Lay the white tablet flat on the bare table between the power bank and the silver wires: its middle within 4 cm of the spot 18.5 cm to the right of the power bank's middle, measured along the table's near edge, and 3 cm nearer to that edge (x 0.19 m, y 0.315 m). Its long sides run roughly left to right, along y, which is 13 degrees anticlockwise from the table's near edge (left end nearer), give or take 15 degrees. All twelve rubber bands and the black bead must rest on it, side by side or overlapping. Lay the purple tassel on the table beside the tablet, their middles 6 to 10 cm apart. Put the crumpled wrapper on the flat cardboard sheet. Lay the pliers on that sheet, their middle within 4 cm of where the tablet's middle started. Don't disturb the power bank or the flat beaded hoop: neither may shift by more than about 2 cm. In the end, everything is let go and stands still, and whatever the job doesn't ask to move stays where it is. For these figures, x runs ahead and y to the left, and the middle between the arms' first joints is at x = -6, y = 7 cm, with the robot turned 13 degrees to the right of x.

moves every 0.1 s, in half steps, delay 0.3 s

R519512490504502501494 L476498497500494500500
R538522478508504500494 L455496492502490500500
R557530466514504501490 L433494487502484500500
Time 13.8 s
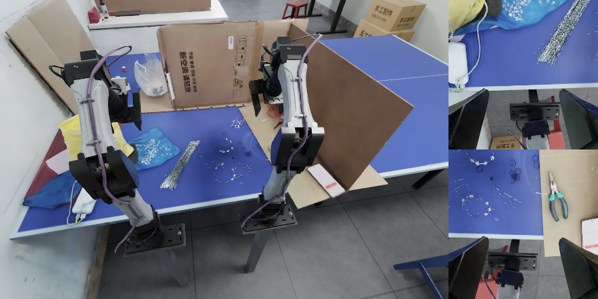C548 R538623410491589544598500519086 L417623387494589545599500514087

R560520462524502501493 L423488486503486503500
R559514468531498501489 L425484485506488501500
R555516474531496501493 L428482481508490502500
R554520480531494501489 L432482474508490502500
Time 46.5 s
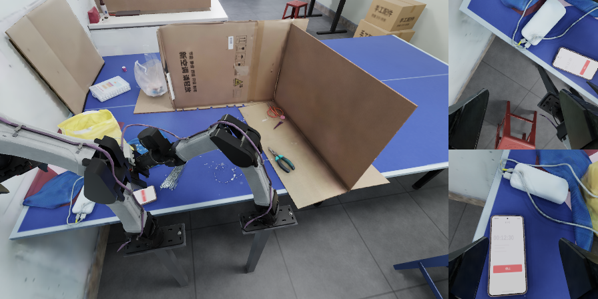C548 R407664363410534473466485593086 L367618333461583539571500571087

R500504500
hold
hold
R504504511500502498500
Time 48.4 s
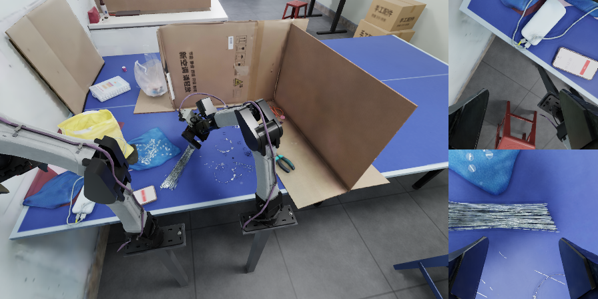C548 R469680432438571534538489592086 L367618333461583539571500571087

R765506471467552457500
R705498473475540467500
R687494446470536469500
R665494423465530472500
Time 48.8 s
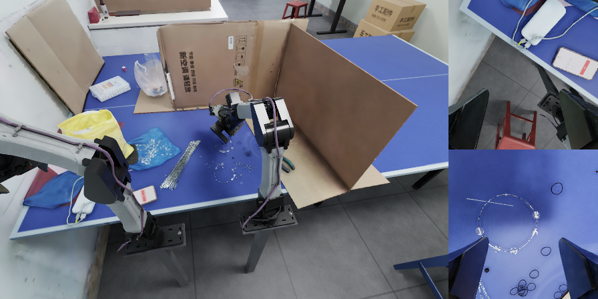C548 R507684440465584541562488577086 L367618333461583539571500571087

R682490406459536472500
R679484398461538475500
R640480399464530479500
R596478413469518485500
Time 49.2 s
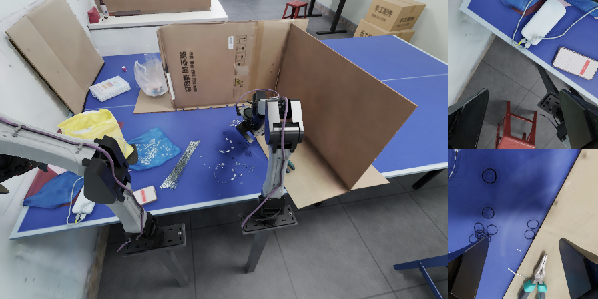C548 R539685434487593535578487561086 L367618333461583539571500571087

R554480434476508490500
R526484457481502494500
R513484472486498497500
R506484481490498498500
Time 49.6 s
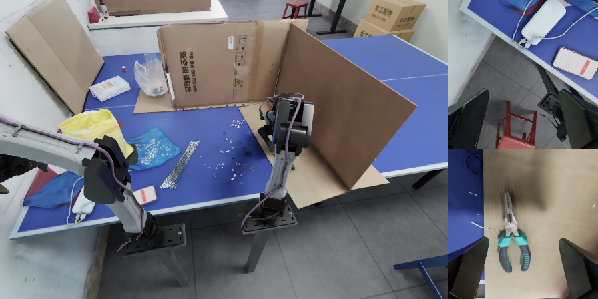C548 R562684423502597524587487547086 L367618333461583539571500571087

R506484485492498498500
R507482487492498498500
R507482487492498498500
R507486487492500498500
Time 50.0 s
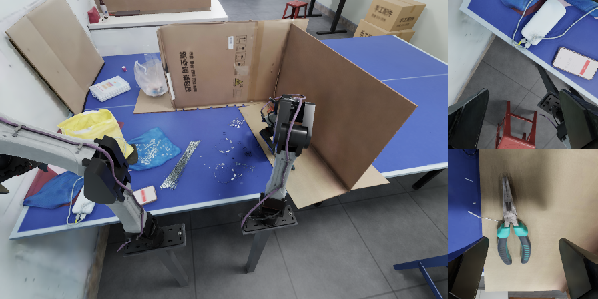C548 R563684420503598520587488547086 L367618333461583539571500571087

R503494486494500499500
R501498488
R499500494
hold
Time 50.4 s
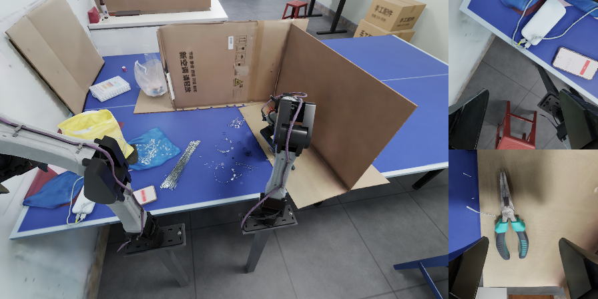C548 R564682420503598519587488548086 L367618333461583539571500571087

hold
hold
hold
R498526489491500502485
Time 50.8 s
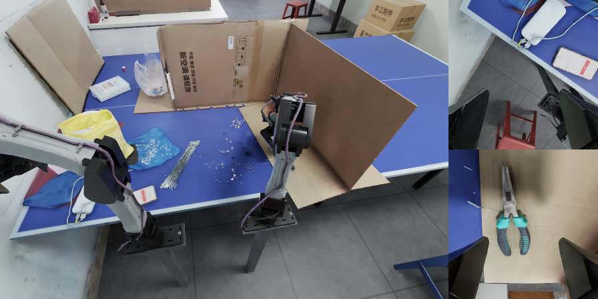C548 R564682419504599517587489548086 L367618333461583539571500571087

R497550479483502504485
R494568474476502505491
R493584470472502508500
R493582468472502508500
R493572470476500507500
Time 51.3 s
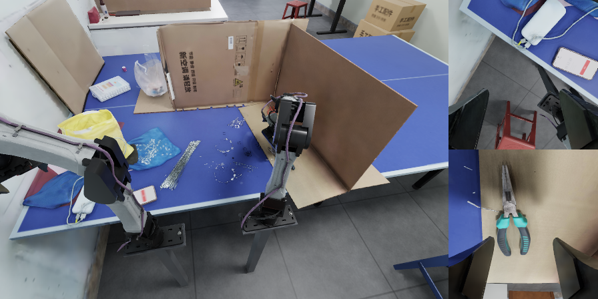C548 R564682418503599516587489548072 L367618333461583539571500571087

R494558474480500506500
R493552476483500504500
R493548478485500505500
R493544478485500505500
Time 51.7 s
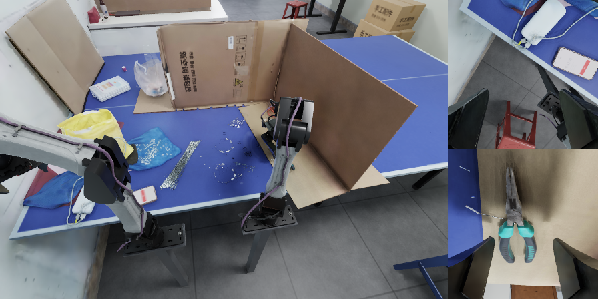C548 R564689416502600508587495549072 L367618333461583539571500571087

R492542480487500505460
R492540480487500503460
R492538480487500503460
R494538480487500503467
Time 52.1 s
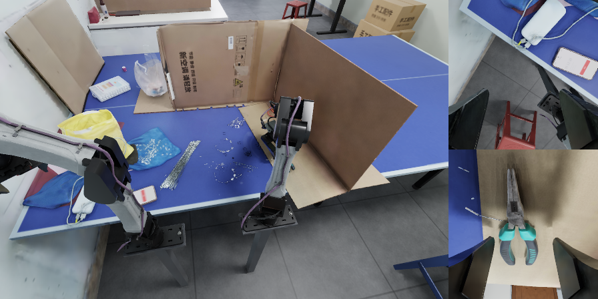C548 R564691416501600506587496549063 L367618333461583539571500571087

R494538480487500503475
R492534480489500504495
R487534476486502507500
R487534476486502507500
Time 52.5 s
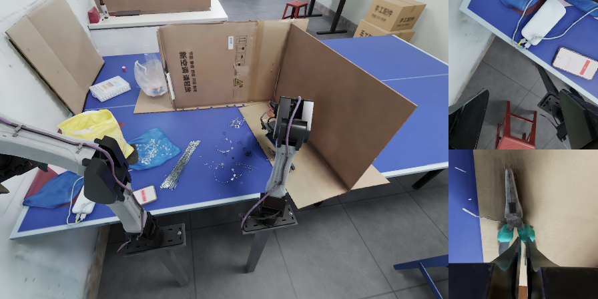C548 R565691416503600506587495549002 L367618333461583539571500571087

R486534478486502507500
R488526481490500506500
R489518483493500505500
R491504488497500503500
R492490492503502503500
R492466498512502501500
R495440505521500499500
R494442507521500499500
R497448514518500500500
R496464509512500501500
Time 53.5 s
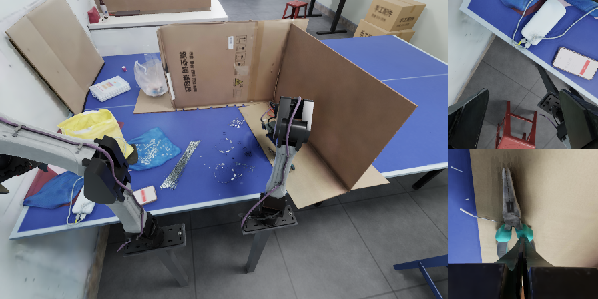C548 R565691416503600506587494549000 L367618333461583539571500571087

R494476507508500502500
R494476507508500502500
R494476507508500502500
R494476507508502502500
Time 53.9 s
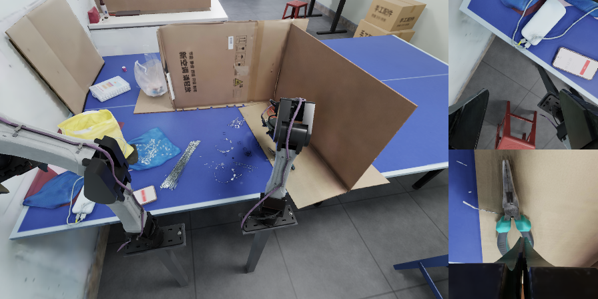C548 R565687416504599511587491548000 L367618333461583539571500571087

R494478507508500502500
R496486507506500501500
R499494506
R499498506
R501498504
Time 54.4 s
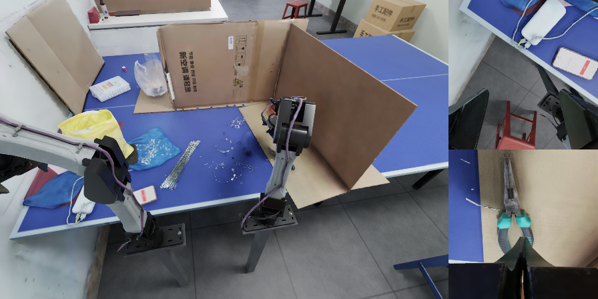C548 R565684416504599513587490548000 L367618333461583539571500571087

R501498504
R501498504
R501498504
R501498504
R501498504
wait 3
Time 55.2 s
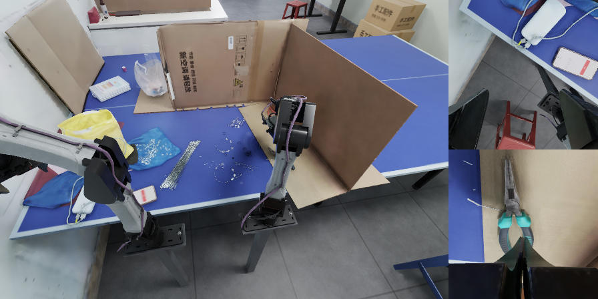C548 R565684417504599514587490548000 L367618333461583539571500571087

hold
R502494502502500498540
R501486504506500499540
R502486502506500499540
R502486502506500499533
R502490502504500499527
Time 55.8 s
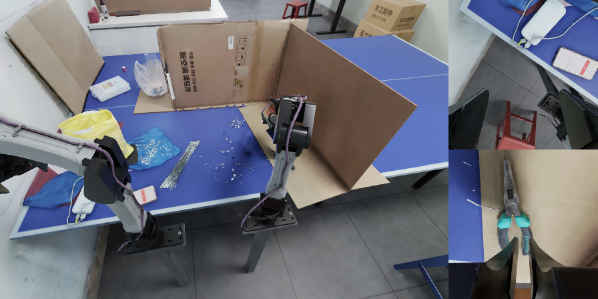C548 R565684417504599515587490548025 L367618333461583539571500571087

R500494502502500498512
R500496502
R500496502
hold
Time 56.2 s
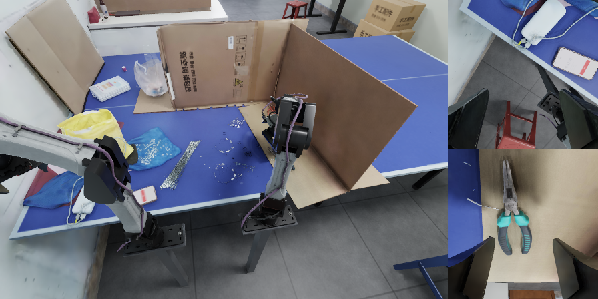C548 R565682417504599516587489548071 L367618333461583539571500571087

hold
hold
hold
hold
R497526495491500502500
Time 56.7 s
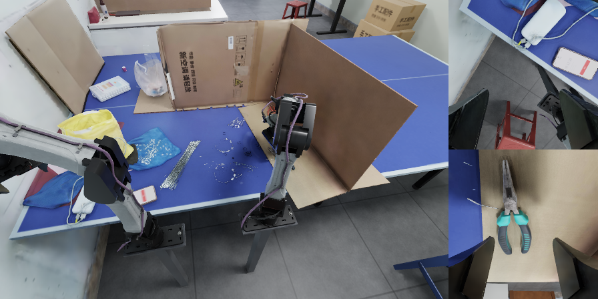C548 R565682417504598517587488547071 L367618333461583539571500571087

R494550490483498504500
R493568484476498505500
R492582480472498506500
R492572482474498506500
R493558484478498505500
R493546486483498504500
R494540488485498503500
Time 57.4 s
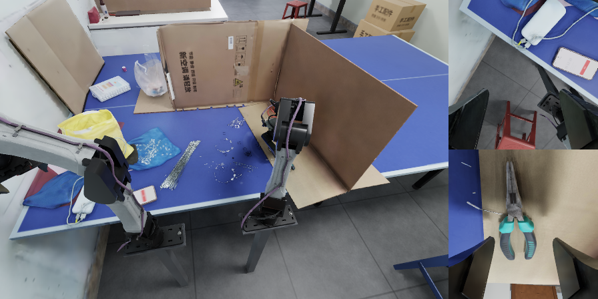C548 R564688416502600509587494548071 L367618333461583539571500571087

R494534490487498501500
R494532490489498502500
R495528493489498502460
R495528493489498502460
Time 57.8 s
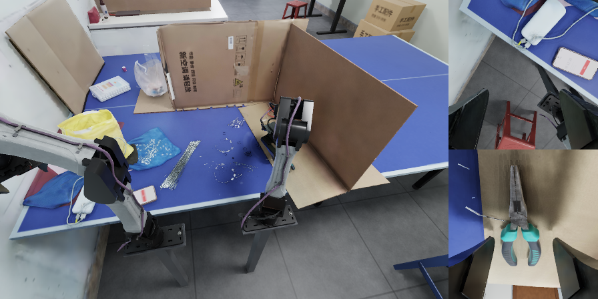C548 R564692414501600504588497548071 L367618333461583539571500571087

R494528492489498502460
R496528491489498502460
R496528491491498502460
R496526491491498502460
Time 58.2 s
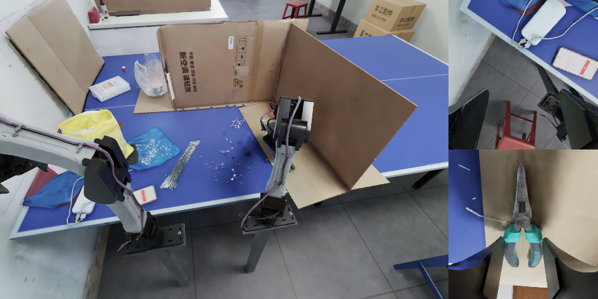C548 R564692414501600504588498548045 L367618333461583539571500571087

R497520493496498501490
R497512497498498500490
R498498502504498499490
R501484506509498498490
R501458513517498496490
R502434519526498494490
R502438517526498494490
R500452510519498496490
